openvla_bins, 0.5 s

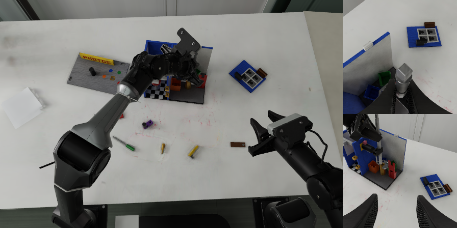R 236 15 711, -35 -58 73, 91 -40 12, 44. L 68 -154 850, 55 -18 82, 64 72 -28, 12. Camera 957, 1 -35 -94

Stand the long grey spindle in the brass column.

135 130 119 140 122 141 114 128 125 137 129 127 126 0
